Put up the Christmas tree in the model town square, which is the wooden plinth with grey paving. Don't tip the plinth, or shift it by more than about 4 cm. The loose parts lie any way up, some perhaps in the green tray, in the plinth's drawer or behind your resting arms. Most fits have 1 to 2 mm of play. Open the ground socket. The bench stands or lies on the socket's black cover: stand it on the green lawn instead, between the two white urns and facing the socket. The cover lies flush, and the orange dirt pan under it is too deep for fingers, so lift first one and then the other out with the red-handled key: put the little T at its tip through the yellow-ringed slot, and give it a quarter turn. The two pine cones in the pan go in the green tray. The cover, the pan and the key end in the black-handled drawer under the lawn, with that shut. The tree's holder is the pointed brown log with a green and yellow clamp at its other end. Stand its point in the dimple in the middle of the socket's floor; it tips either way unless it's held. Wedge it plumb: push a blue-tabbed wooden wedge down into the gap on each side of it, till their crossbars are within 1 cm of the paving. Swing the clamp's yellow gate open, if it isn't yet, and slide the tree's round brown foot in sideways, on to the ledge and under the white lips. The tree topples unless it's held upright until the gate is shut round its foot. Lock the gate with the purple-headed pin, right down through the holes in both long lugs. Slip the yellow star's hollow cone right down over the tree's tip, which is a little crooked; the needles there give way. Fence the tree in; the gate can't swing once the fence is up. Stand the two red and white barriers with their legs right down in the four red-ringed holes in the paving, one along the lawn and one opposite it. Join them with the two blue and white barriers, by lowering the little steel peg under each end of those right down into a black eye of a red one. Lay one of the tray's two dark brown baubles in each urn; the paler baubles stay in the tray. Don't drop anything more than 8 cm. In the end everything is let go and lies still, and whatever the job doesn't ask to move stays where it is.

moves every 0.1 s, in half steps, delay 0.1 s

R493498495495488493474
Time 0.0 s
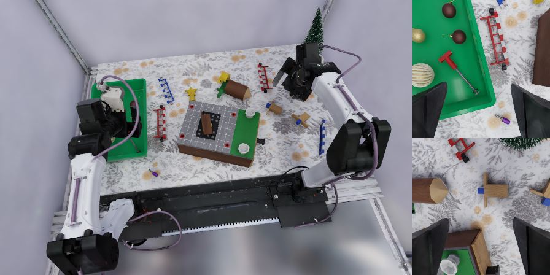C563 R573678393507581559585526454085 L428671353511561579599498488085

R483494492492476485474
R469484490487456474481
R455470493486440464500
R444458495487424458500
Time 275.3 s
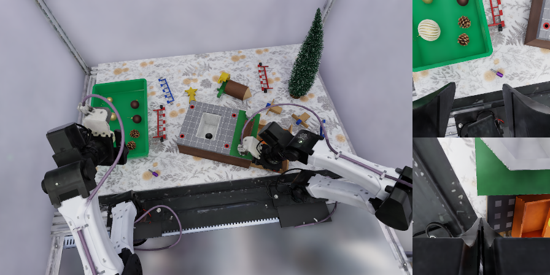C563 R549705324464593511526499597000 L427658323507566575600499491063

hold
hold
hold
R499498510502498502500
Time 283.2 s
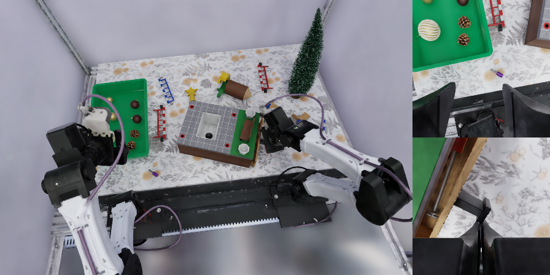C563 R555707346487590542596500529000 L427658323507566575600499491063

R491486529514502504500
R496492520510502503500
R498494514508502501500
R501496508
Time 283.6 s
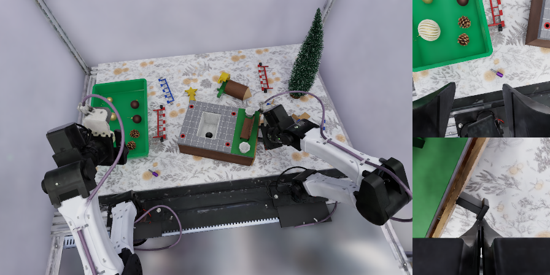C563 R554705349485587546596501529000 L427658323507566575600499491063

R504498504
R504500500
R502502498
R502502496
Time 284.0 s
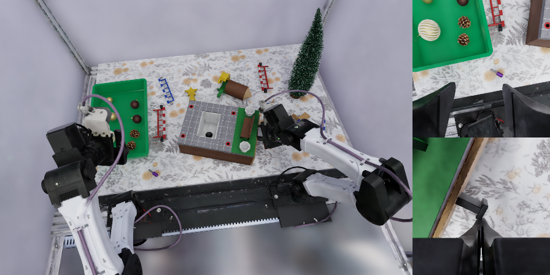C563 R554705350486586548596500529000 L427658323507566575600499491063

R502502496
R502502496
R502502496
R503502494
R502502496
R503504494
R503504494
R503504494
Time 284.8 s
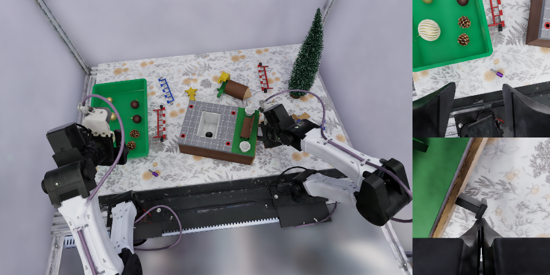C563 R554705351486586549596500528000 L427658323507566575600499491063

R512494487 L494504530506502503495
R523484479 L487508559512506503495
R538462468 L476528602513508506500
R552450456494496497500 L466544635513508506500
R560422471496492498500 L461558657511510505500
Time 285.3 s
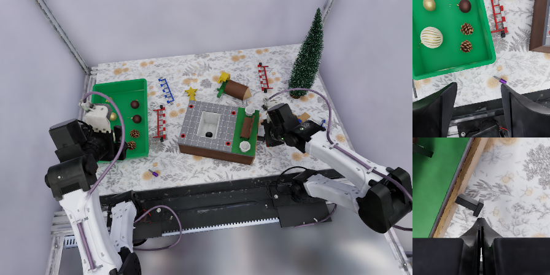C563 R556697352484580557597501525000 L425662332508565576599500490059

R558408485496484498500 L458560664513510506500
R552394500498480498500 L458560664515510508500
R544388505500476500500 L461560663517512508500
R534400502500474502500 L465562661517514508500
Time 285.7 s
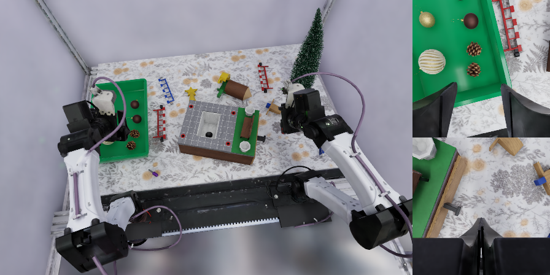C563 R566674359485570570597498522000 L418677354511568572599498487059

R528410501498474504500 L465560659517514506500
R515440496494476503500 L470564655513516506500
R503460494492476503500 L472566652514516504500
R490496483485476504500 L472548652515514506500
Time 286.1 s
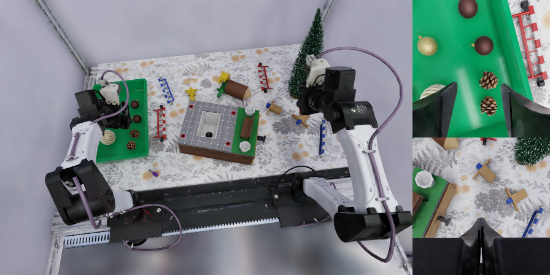C563 R574655365484561577597495524000 L412695374513572569599497484059

R483520474481480506500 L474536648519514506500
R481534470477482505500 L486524621518510504500
R479538469477484505500 L497520594514506504500
R481538472477486505500 L508506555510506501500
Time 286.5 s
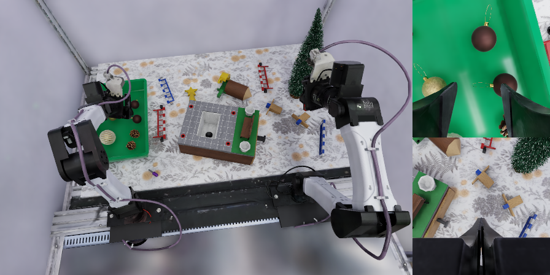C563 R574653366482561577596495527000 L408705391514571569598499481059

R481536472479488506500 L512494532508506501500
R485534474479490506500 L508484519508504501500
R489526477483492504500 L504482517506504501500
R492520483488494503500 L506482517506504501500
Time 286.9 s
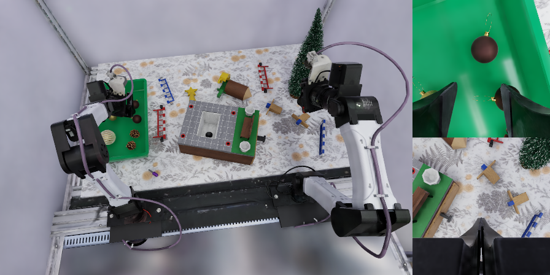C563 R572656364477565572595498531000 L409706393515570569598499480059

R495512489494498501500 L506482515506504501500
R498506496 L506484515506504501500
L507486513506504499500
L507486513
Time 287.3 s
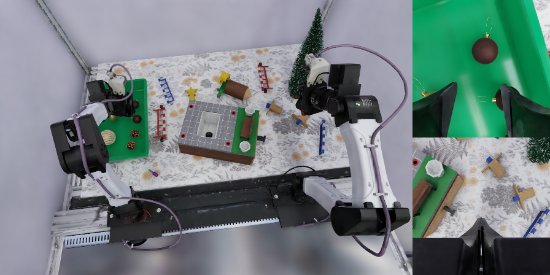C563 R572657362476567570594500533000 L408706393515570570598499480059

L507488511
L505492507
L504496504
hold
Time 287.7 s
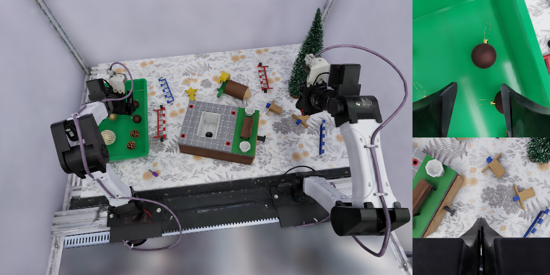C563 R572657362476567570594500533000 L409704395516568571598499478059

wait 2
R502498502
R502496504
R502496504 L503502508502498502500
R502496504 L510502517504496502500
R502498502 L513514530504496502500
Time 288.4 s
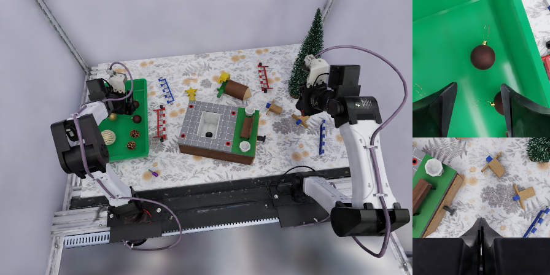C563 R572658362476567570595500533000 L410704395517567572597500477059

L510528537502494502500
L501540540500492502500
L496542538498490502500
L494534534500492502500
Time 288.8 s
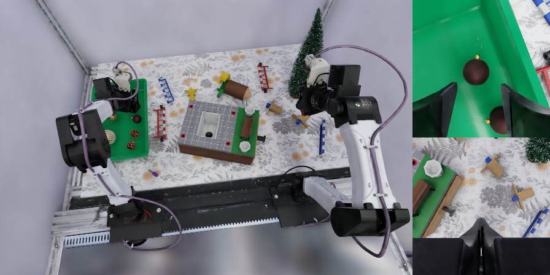C563 R572657362477567570595499532000 L413709401519567572597499476059

L496526530500492502500
L496518516498492502500
L496514504496494502500
L494510497496494502500
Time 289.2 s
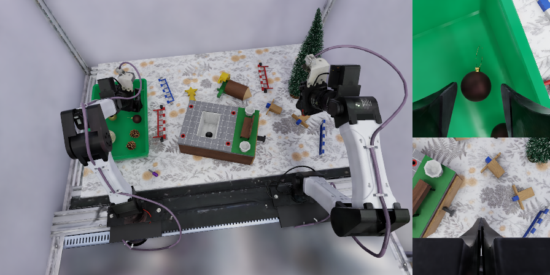C563 R572657362477567570595499532000 L414712404519567572597499475059

L492508497496494504500
L492508497496492504500
L492508497496492502500
L493508495496492502500
L491508495496492502500
L493508495496494502500
L495506495496496502500
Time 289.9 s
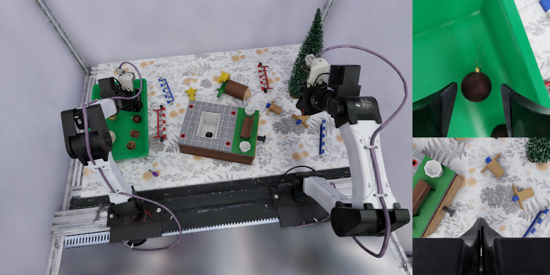C563 R572657362477567570595499532000 L413712404517567572597499477059

L496506496
L498506496
L500504496
L502502498
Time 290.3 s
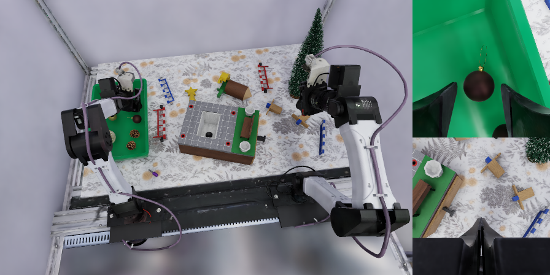C563 R572657362477567570595499532000 L413713404516568572598500478059

hold
hold
hold
hold
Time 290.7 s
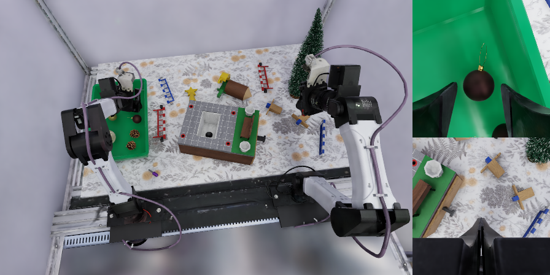C563 R572657362477567570595499532000 L413713404516569571598500478059

hold
L500500500500500500460
L500500500500500500460
L500500500500500500460
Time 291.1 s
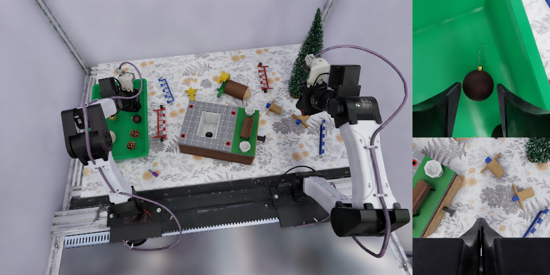C563 R572657362477567570595499532000 L413713403516569571598500478038

L500500500500500500462
L500500500500500500462
L500500500500500500462
L500488498
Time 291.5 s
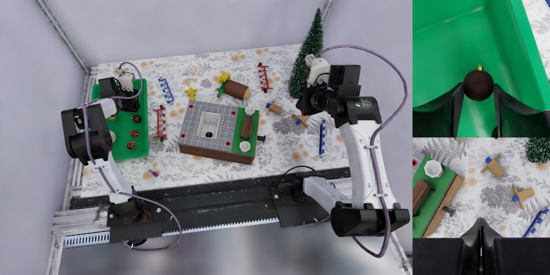C563 R572657362477567570595499532000 L413713403516569571598499478038

L499478494496500500490
L501452492
L501428492
L523394489502508498490
L546362483504516496490
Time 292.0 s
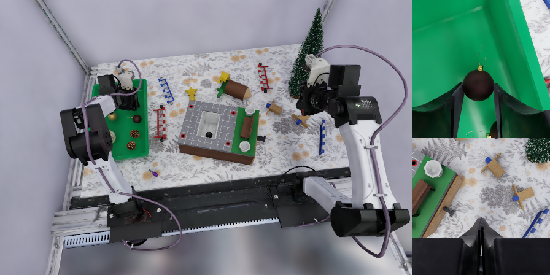C563 R572657362477567570595499532000 L413709403517572568598498478038

L581344479511528495490
L610342475511536493490
L631362463511544491490
L640382456507548489490
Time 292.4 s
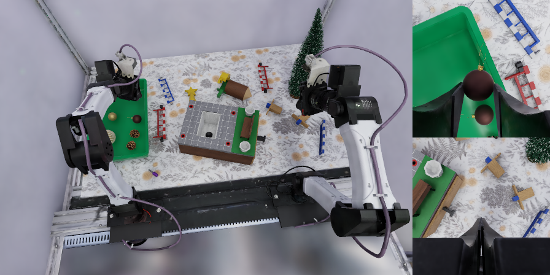C563 R572657362477567570595499532000 L426687403526567569594498466038

L647408451507552489490
L651424449508554487490
L659438452512556487490
L664444457516558486490
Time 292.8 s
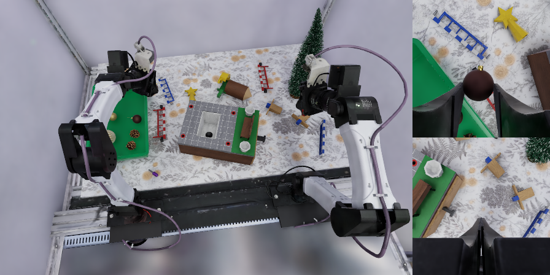C563 R572657362477567570595499532000 L449678397545565561583494445038

L666448459520560486490
L664448459520560484490
L664448461522560482490
L663450465522558482490
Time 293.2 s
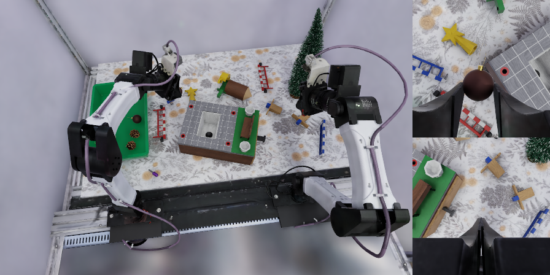C563 R572657362477567570595499532000 L474676390564560548564492424038

L663458467520558482490
L663470469518560482490
L661482467514560484490
L658484462514560484490
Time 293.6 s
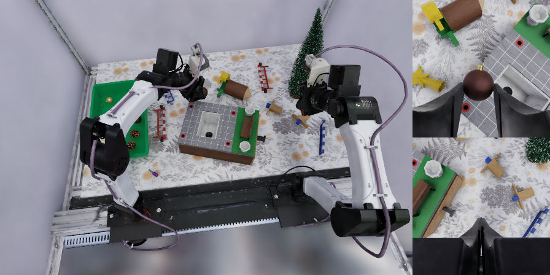C563 R572657362477567570595499532000 L499672385578553532541494409038

L656486456512560485490
L655488450510562483490
L640490454510556485490
L622496456508550487490
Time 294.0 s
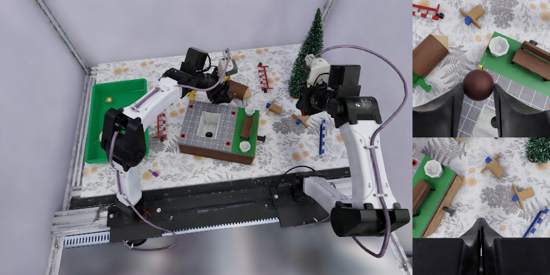C563 R572657362477567570595499532000 L524671380587547511514497401038

L594502469510540487490
L575504483512532485490
L543522491509520489490
L523536497507512491490
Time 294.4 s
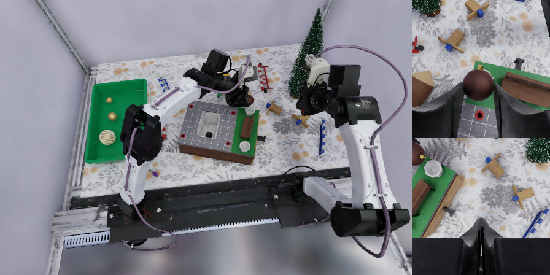C563 R572657362477567570595499532000 L537675377589545499499500400038

L506528497505508493490
L499524492500508496490
L497512490498508496490
L499506492500508496490
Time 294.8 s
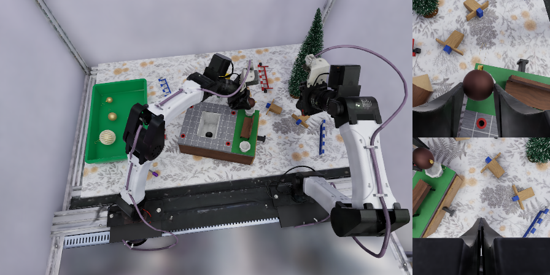C563 R572657362477567570595499532000 L537678377590544499499501400038

L499506492500508496490
L499506492500508496490
L499506492500508496490
L499506492500508496490
L499506492498506496490
L499506492
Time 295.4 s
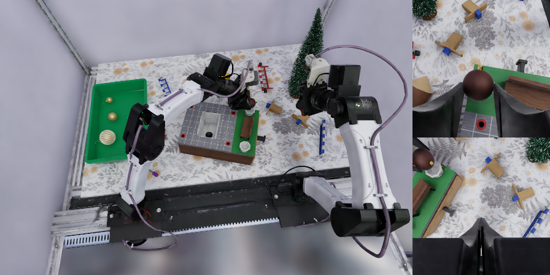C563 R572657362477567570595499532000 L538678376590543497496501400038

L499504494
hold
L500496500
L500494502
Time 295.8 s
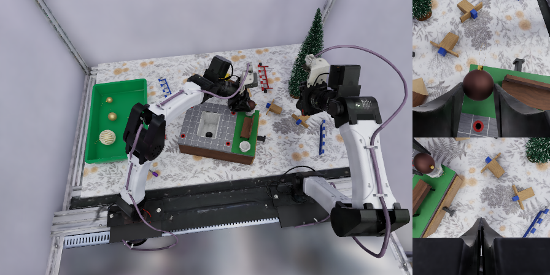C563 R572657362477567570595499532000 L538679375591542495495500400038

L500496502
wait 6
L502500504504500498490
L505502509506500497490
L505508509506500497490
L503518506
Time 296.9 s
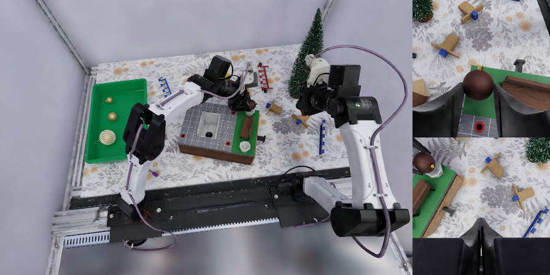C563 R572657362477567570595499532000 L538678376591541496495502400038

L498524500500500502490
L496524496498500504490
L496516498
L496516498
